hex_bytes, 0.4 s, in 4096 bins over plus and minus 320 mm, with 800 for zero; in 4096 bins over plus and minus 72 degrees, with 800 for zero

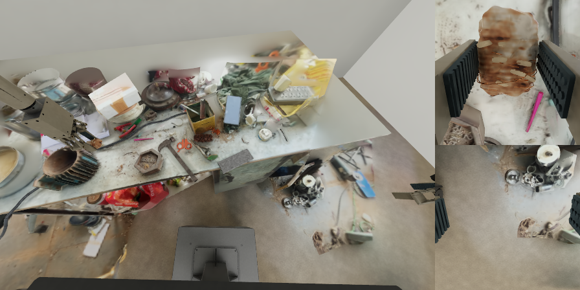R 627 479 83, -6 99 16, 94 0 34, 76. L -459 452 245, 0 100 0, -32 0 95, 39. Base. Head 0 62. Camera 572, 1 88 47, 100 -1 0

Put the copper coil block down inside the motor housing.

8008008008008008000008398027D57FD7FE7FEFFF800800802800800
